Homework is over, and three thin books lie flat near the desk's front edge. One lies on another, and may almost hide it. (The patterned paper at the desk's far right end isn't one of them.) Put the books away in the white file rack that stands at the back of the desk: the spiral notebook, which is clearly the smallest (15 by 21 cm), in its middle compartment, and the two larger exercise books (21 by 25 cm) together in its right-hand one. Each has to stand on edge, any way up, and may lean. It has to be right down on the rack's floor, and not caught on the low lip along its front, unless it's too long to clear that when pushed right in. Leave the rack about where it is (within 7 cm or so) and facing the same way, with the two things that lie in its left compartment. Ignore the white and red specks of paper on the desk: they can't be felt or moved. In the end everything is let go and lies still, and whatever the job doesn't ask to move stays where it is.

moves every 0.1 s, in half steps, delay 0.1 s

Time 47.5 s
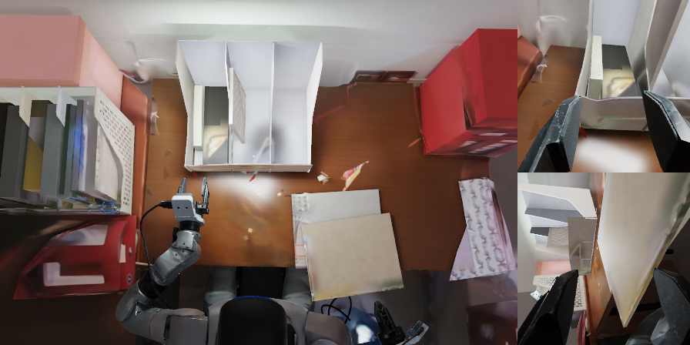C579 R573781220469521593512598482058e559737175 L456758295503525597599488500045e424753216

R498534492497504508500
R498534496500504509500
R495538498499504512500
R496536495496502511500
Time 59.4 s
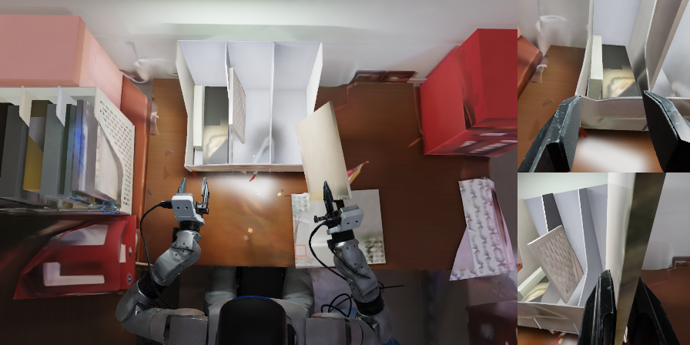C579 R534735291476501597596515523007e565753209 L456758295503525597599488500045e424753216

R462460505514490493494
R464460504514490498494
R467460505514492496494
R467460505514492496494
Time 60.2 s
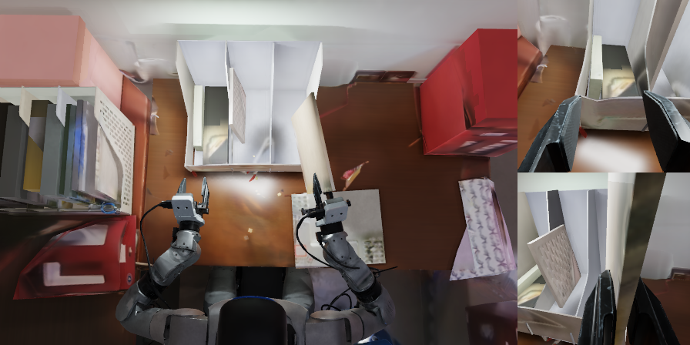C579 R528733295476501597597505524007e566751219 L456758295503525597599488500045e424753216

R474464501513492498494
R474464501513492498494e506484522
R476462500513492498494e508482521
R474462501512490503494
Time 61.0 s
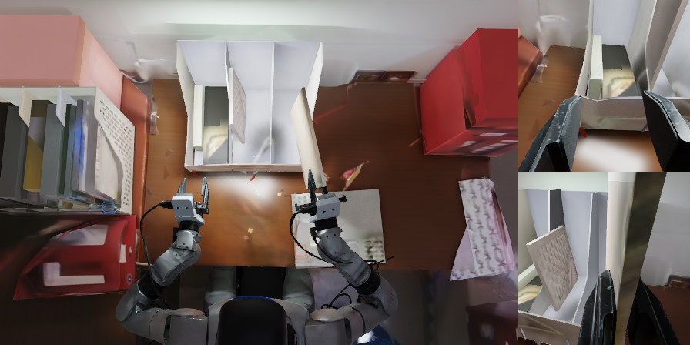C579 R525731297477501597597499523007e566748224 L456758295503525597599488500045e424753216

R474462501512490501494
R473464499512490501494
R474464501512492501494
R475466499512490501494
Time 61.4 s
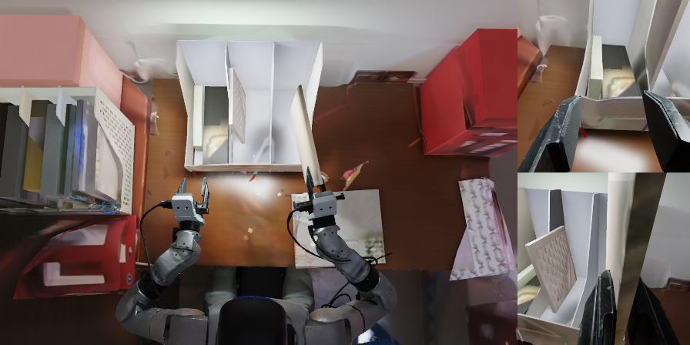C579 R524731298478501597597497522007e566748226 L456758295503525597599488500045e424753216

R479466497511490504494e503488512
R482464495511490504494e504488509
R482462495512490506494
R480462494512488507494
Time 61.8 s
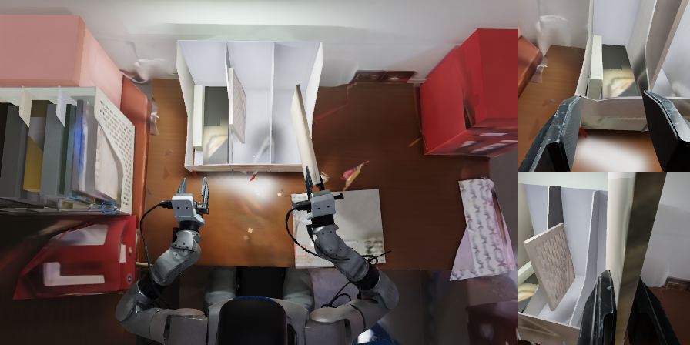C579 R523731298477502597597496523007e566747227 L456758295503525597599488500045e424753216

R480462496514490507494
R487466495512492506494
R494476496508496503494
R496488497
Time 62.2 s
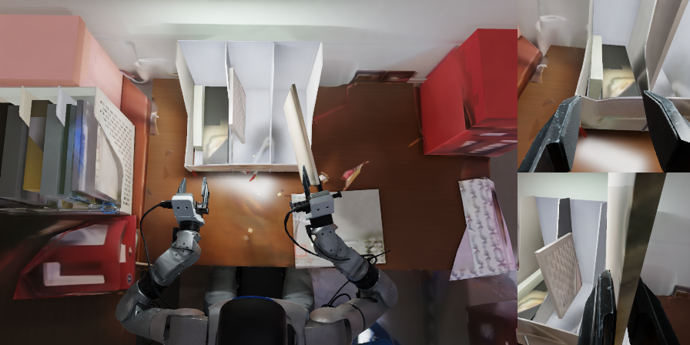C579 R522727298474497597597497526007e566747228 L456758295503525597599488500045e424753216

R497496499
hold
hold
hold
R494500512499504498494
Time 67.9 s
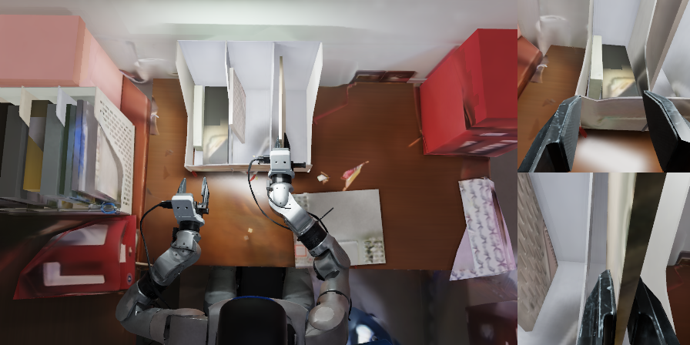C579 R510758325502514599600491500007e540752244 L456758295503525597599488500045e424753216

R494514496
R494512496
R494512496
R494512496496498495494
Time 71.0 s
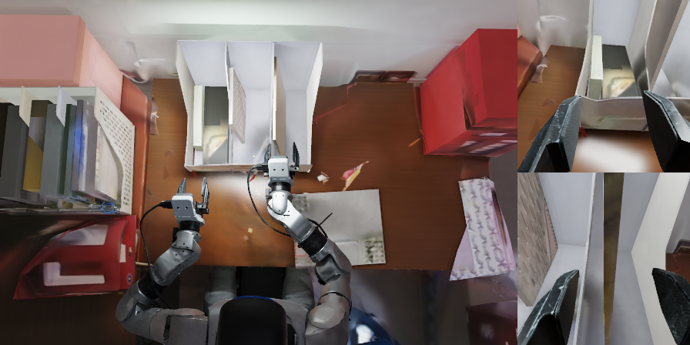C579 R510762319501520598599487501057e542754241 L456758295503525597599488500045e424753216

R498464481512500506500
R497464475512500506500
R496462473512500506500
R496462473511500504500
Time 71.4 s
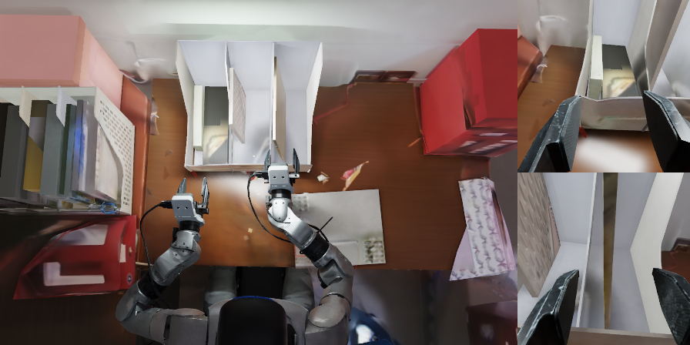C579 R510762313502519598599487501057e544756238 L456758295503525597599488500045e424753216

R496464473509500505500
R496466473510500506500
R498466477510500506500
R507474483505500506500
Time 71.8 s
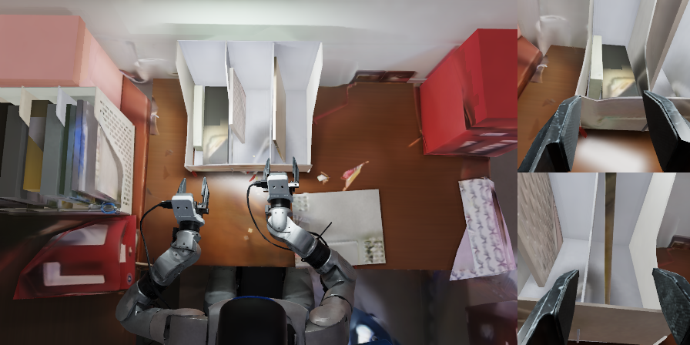C579 R510761308501520598599487501057e546757236 L456758295503525597599488500045e424753216

R516482488499500507500
R524486491494500507500
R527484492493500508500
R527486492493500508500e513500490
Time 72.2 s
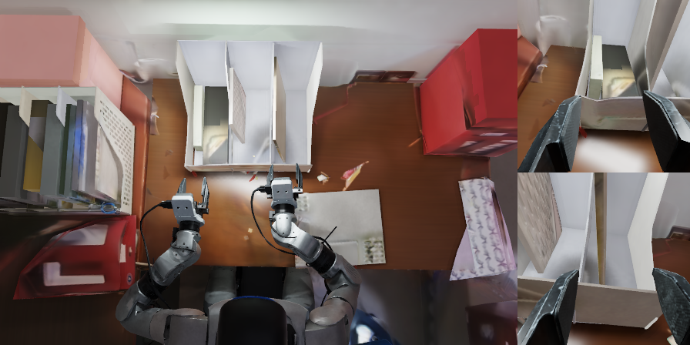C579 R513763305501527596599487503057e548757234 L456758295503525597599488500045e424753216

R518484496497502508500e507502492
R521482497497502508500
R522484496494502507500
R528488493493502508500
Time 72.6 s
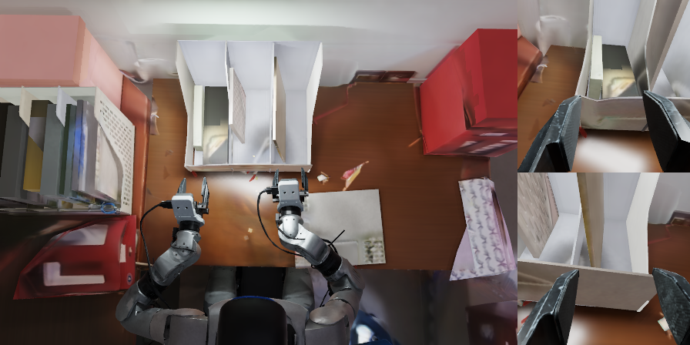C579 R517766302500537593599489504057e551757232 L456758295503525597599488500045e424753216

R525488492493502508500
R527488492493502508500
R521484497496502506500
R521486499496502506500
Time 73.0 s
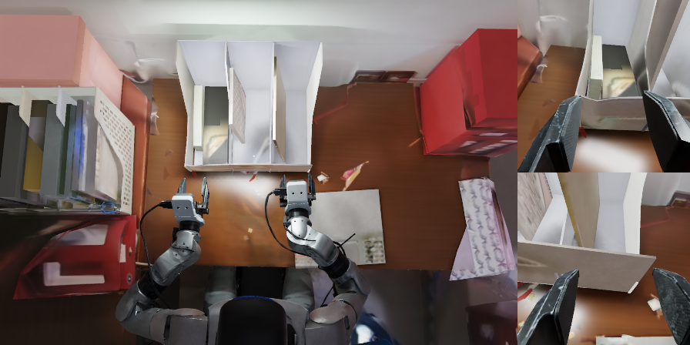C579 R521768299499545589599491506057e554756230 L456758295503525597599488500045e424753216

R523488498494502507500
R529492495492502506500
R529492495492502506500
R529492495492502506500
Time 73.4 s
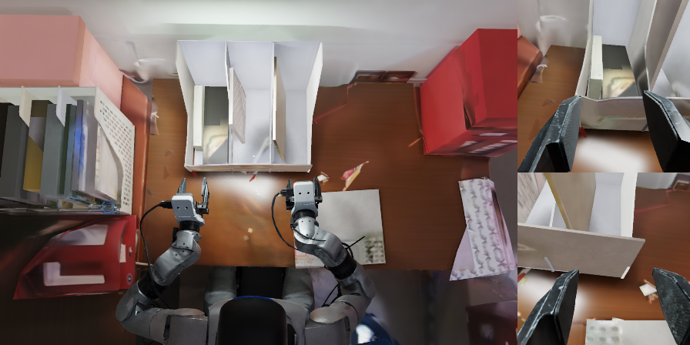C579 R525771297499553585599492507057e556755229 L456758295503525597599488500045e424753216

R521486501496504506500
R520488504496504506500
R524492504494504505500
R531496505491504504500
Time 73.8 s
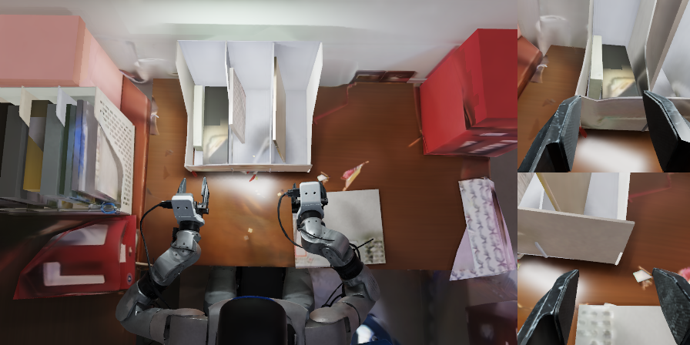C579 R528772295498560580599493507057e559753228 L456758295503525597599488500045e424753216

R533498504489504505500
R533498504490504507500
R533498509490504507500e509490505
R532498511489504505500e506490508
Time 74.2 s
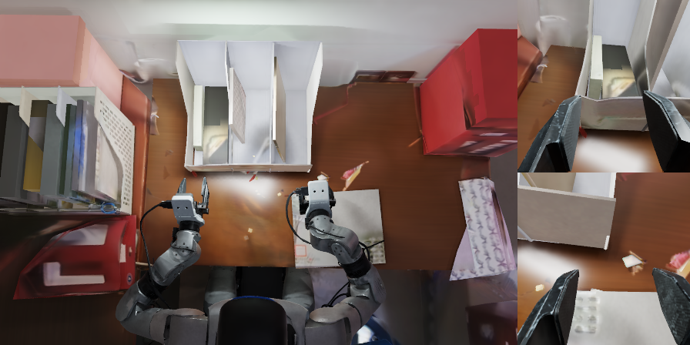C579 R533776293497568573600495508057e561751229 L456758295503525597599488500045e424753216

R533500513488506503500
R533498513490506502500
R533498513491506504500
R532496516491504504500
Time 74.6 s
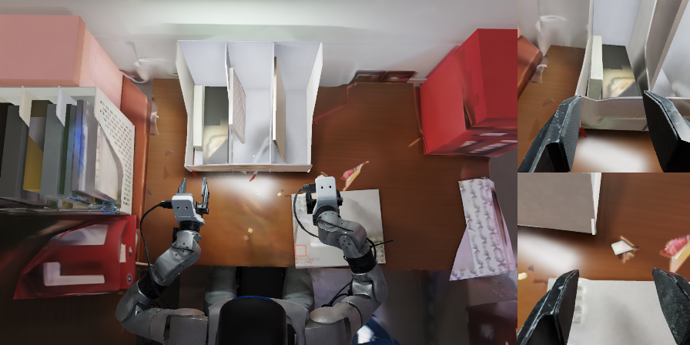C579 R538780292498577564600496508057e562750230 L456758295503525597599488500045e424753216

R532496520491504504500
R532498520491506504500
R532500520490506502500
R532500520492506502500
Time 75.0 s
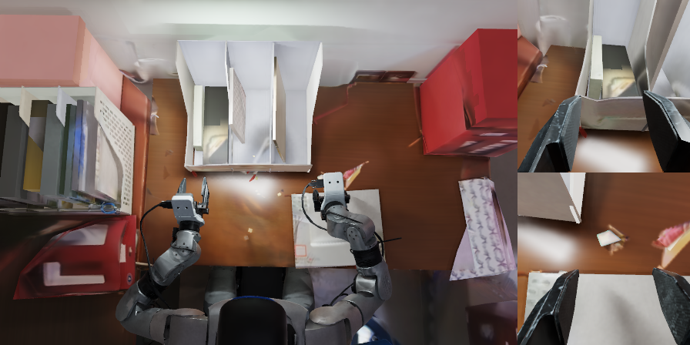C579 R543783293497583555600498508057e563747232 L456758295503525597599488500045e424753216

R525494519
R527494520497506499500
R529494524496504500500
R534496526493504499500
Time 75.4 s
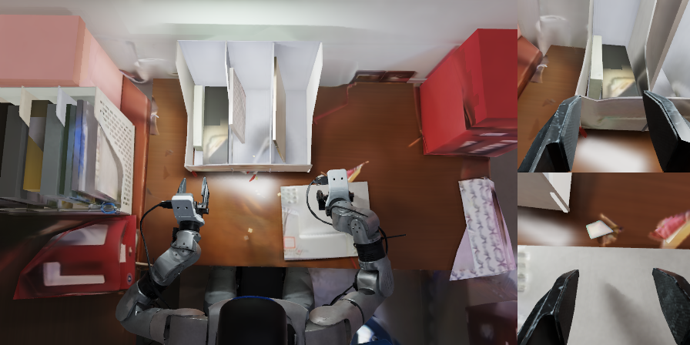C579 R546786293496588548600500509057e564744235 L456758295503525597599488500045e424753216

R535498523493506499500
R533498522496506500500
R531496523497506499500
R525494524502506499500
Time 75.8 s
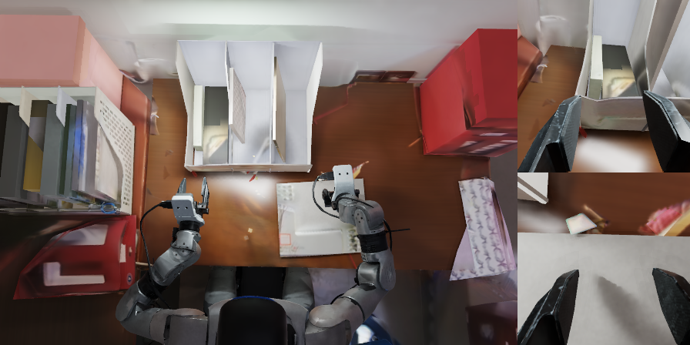C579 R550790293496592538600501508057e564741238 L456758295503525597599488500045e424753216

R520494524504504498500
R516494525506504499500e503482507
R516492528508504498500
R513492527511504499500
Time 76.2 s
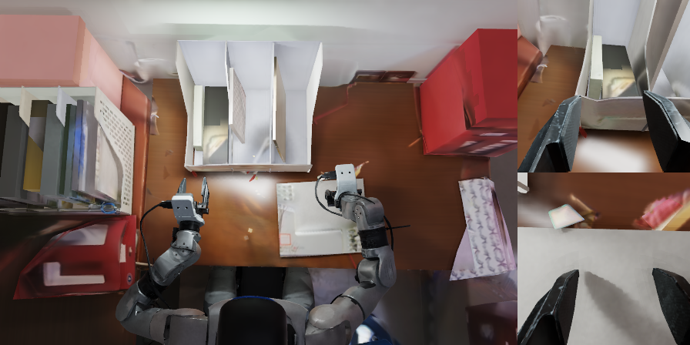C579 R552793292497594535600501508057e563740239 L456758295503525597599488500045e424753216

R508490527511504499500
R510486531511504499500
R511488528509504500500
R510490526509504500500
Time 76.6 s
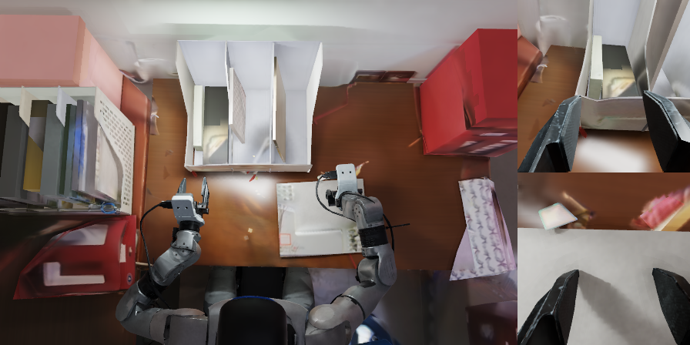C579 R552794293496594534600501508057e563739240 L456758295503525597599488500045e424753216

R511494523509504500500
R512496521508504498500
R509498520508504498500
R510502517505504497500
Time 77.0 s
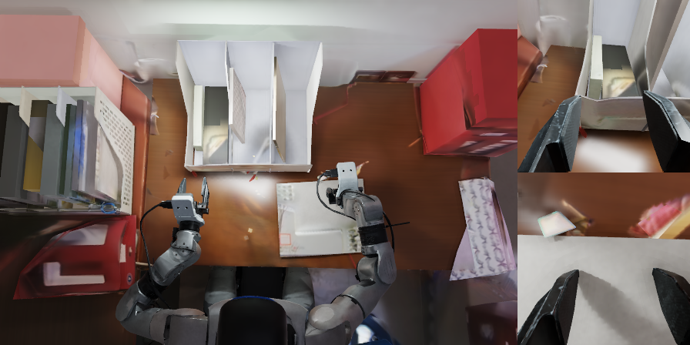C579 R552793294496593536600501509057e563739241 L456758295503525597599488500045e424753216

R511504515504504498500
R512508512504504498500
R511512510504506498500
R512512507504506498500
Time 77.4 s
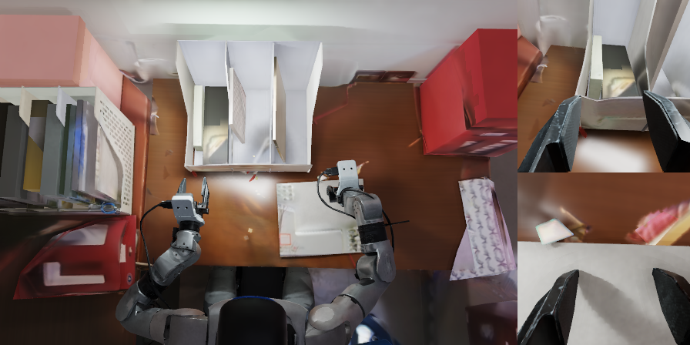C579 R553794296496593536600501509057e563738241 L456758295503525597599488500045e424753216

R500500500500500500500
R500500500500500500500
R498492496
R499492498
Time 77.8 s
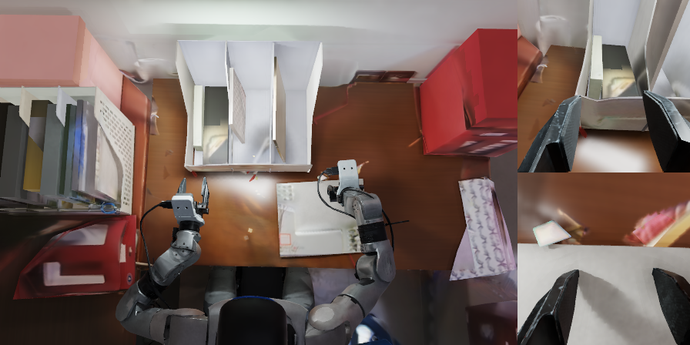C579 R553794295497593536600500509057e563738241 L456758295503525597599488500045e424753216

R499494498
R500482504
R501470506
R499460507
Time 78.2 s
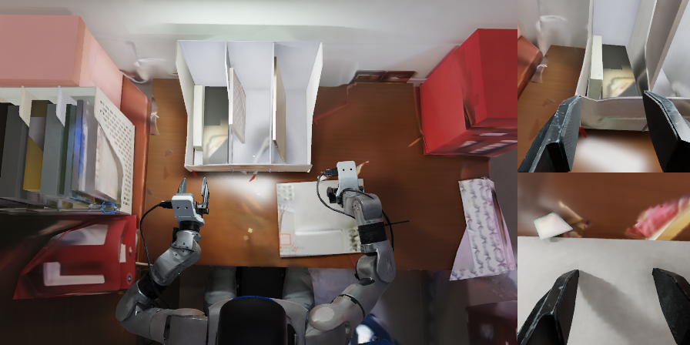C579 R553794293497595532600500509057e563738241 L456758295503525597599488500045e424753216

R501452517508502503500
R500454529512502503500
R501464530514502502500
R500470529514504502500
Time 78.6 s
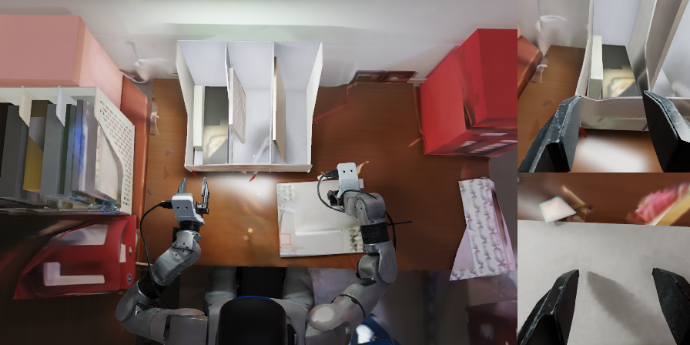C579 R553791292496595530599501510057e563737241 L456758295503525597599488500045e424753216

R500472529514504502500
R502474528514504502500
R501476526512502503500
R500478522510502502500
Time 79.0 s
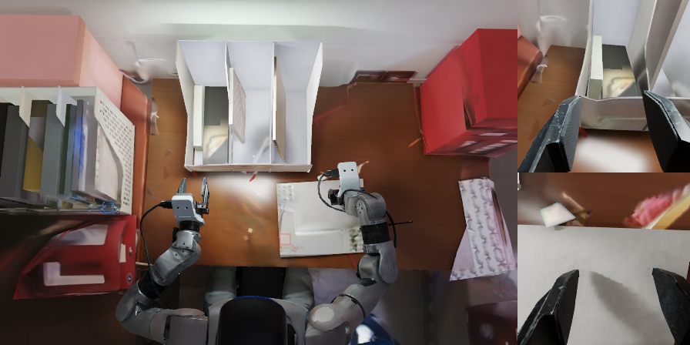C579 R553790293497595533600501509057e563737241 L456758295503525597599488500045e424753216

R501486515507502501500
R502492508
R500496504
hold
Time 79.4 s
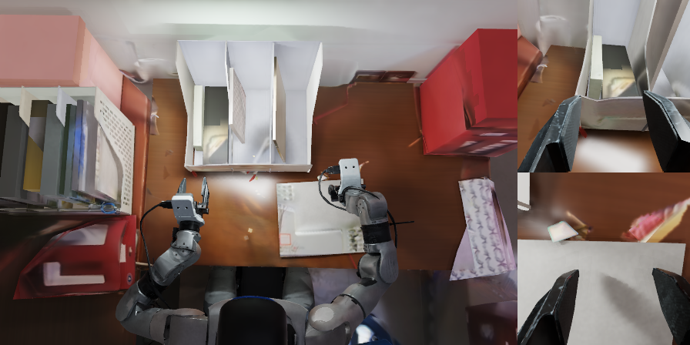C579 R553788295496593536600501508057e563736242 L456758295503525597599488500045e424753216

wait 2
R494502510504502500500
R487506519511502499500
R482508526515504499500
R484508527515504499500
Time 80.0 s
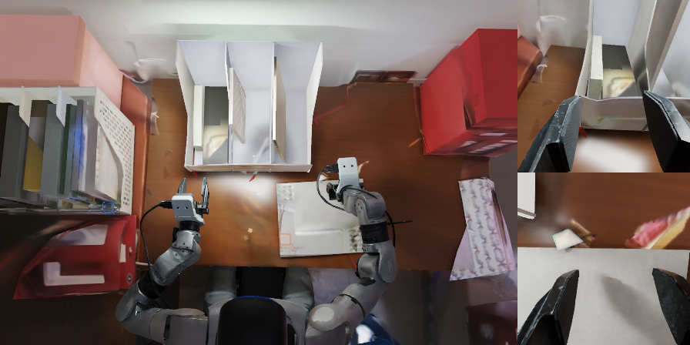C579 R550789298495591541600502507057e562738242 L456758295503525597599488500045e424753216

R490510529517502499500
R497514530517502499500
R499520529519500498500
R501516520513500498500
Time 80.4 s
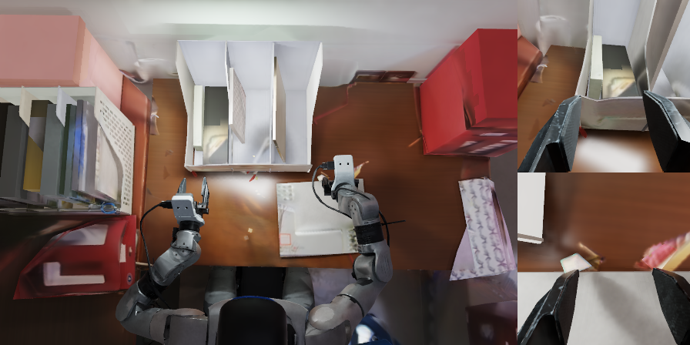C579 R548790303495587549600502506057e561740241 L456758295503525597599488500045e424753216

R504522509505500497500
R502530504
R500526500
R504522498
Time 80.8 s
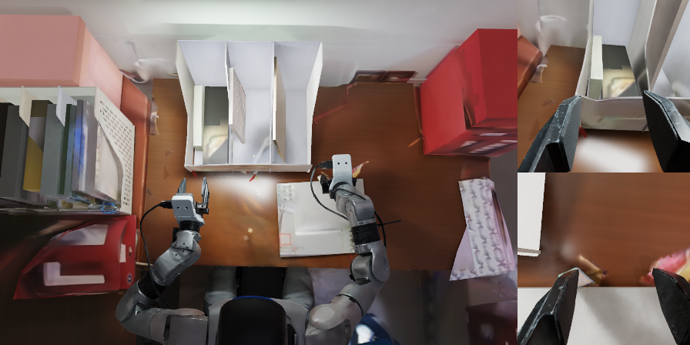C579 R548794304495585552600502506057e560742241 L456758295503525597599488500045e424753216

R505520497
R505522496496500495500
R503520496491500495500
R502520486480498496500
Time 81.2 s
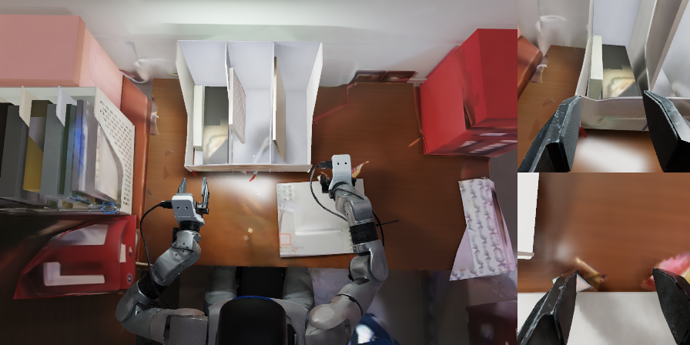C579 R549795305496585552600501505057e559742242 L456758295503525597599488500045e424753216

R503520474471498496500
R505520460463500496500
R507520450458500496500
R507518455467500496500
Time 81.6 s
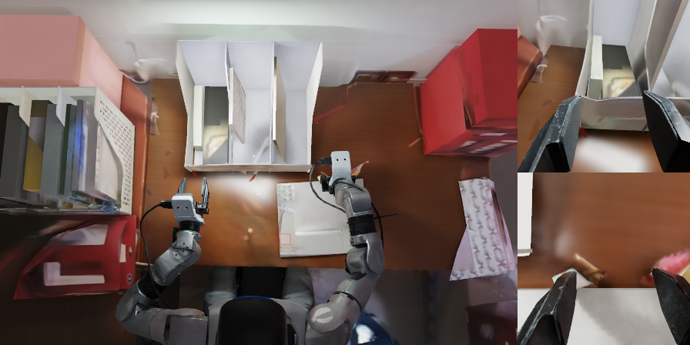C579 R549795302498593537600501505057e557739246 L456758295503525597599488500045e424753216

R504518454474500497500
R504518452479502497500
R504518443479502499500
R503520445481500498500
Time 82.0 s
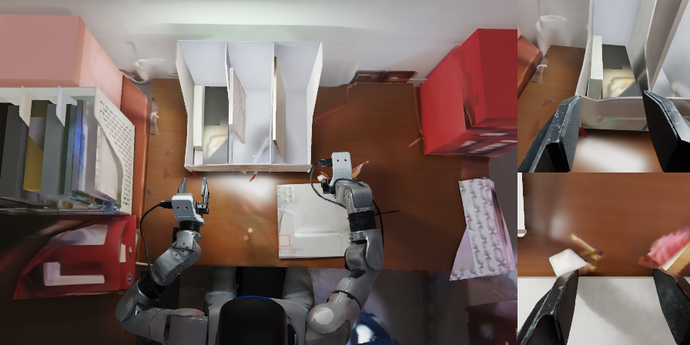C579 R550795298498595531600501503057e557738246 L456758295503525597599488500045e424753216

R502520444482498500500
R500518445484498499500
R502516444484500499500
R502516444483498497500
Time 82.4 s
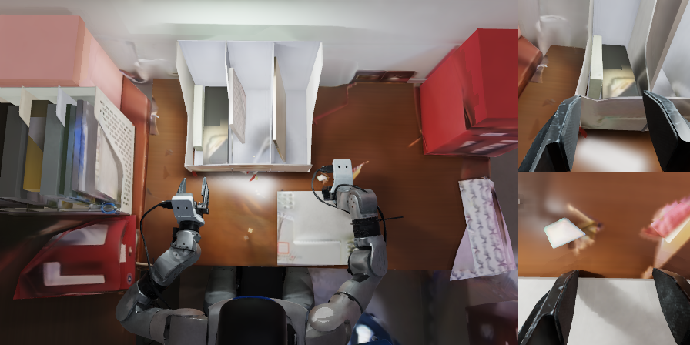C579 R550795293499596528600501502057e559740243 L456758295503525597599488500045e424753216

R501518442484498499500
R502518444487498500500
R501516442488498499500e524506466
R502518444488498499500e523504469
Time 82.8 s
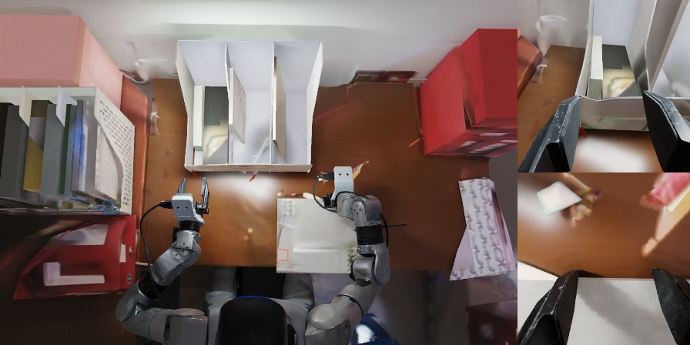C579 R551795286499597526600500501057e562742239 L456758295503525597599488500045e424753216

R497518448491498500500
R492516455491498500500
R494506463492496502500
R495494476494496501500
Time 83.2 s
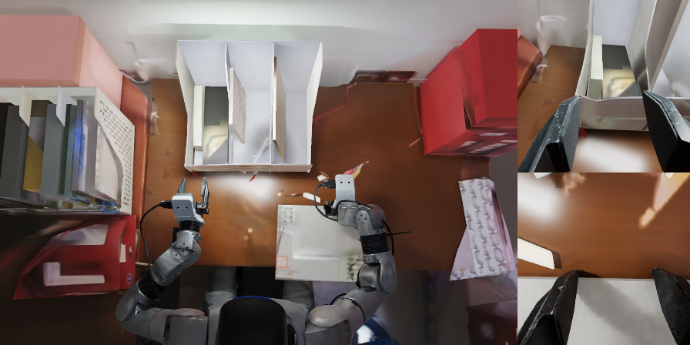C579 R551795283500597526600500500057e565742235 L456758295503525597599488500045e424753216

R498484487498496501500
R496476497503498501500
R497476504
R496478491512506506500
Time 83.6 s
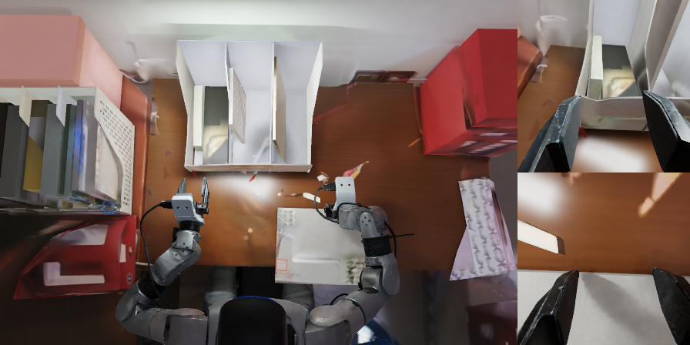C579 R551791281500597526600500502057e566742233 L456758295503525597599488500045e424753216

R498480481520512510500
R495478485523514511500
R491476491524512513500
R495480485523512516500
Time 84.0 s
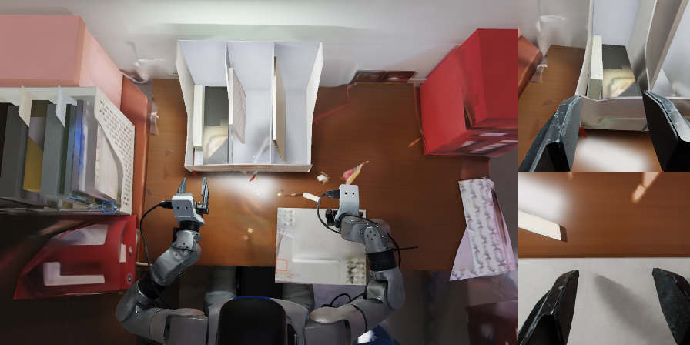C579 R551789277496593537600507494057e569744223 L456758295503525597599488500045e424753216

R498482477524512517500
R499480480523510516500
R502482481522510514500
R500486478521510517500e488522437
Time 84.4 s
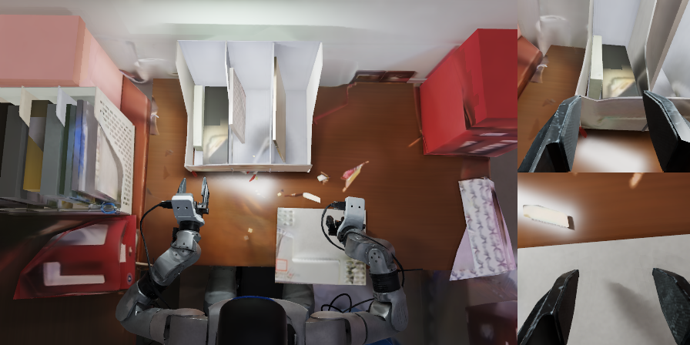C579 R550787272490588546598517489057e570746213 L456758295503525597599488500045e424753216

R501490479518508514500e486522447
R504488480517506512500
R506490475516506510500
R503494470515508513500
